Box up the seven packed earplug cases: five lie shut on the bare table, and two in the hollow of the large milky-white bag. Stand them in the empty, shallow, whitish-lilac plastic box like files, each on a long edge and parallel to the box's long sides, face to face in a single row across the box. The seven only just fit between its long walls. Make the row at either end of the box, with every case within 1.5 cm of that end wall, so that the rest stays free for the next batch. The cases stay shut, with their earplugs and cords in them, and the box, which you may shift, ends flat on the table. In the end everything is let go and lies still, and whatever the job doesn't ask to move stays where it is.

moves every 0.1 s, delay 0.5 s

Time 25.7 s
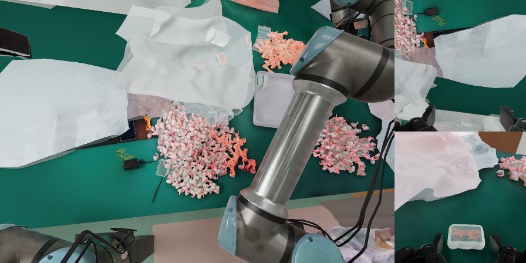C569 R654689388536564432412500452055 L420587316496588547400499493087

R495496502
R491492503
R478487500
R467483496501500500490
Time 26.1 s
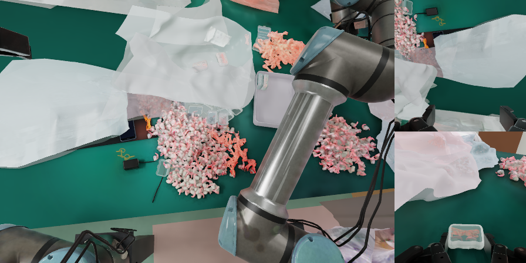C569 R654689388536564432412500452054 L420587316496588547400499493087

R449479490507494509490
R435476485514489517490
R425475482522482528490
R419475480527477535490
R418477480531474540490
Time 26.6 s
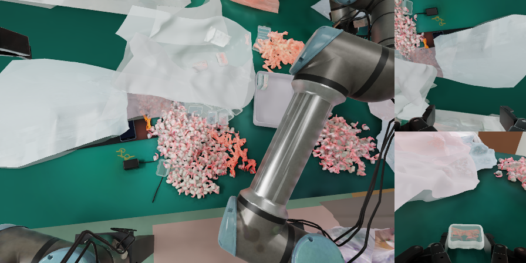C569 R651687389536564432412500452054 L420587316496588547400499493087

R419479481534471543490
R422480481535470544490
R424481482536470545490
R424482483537470545490
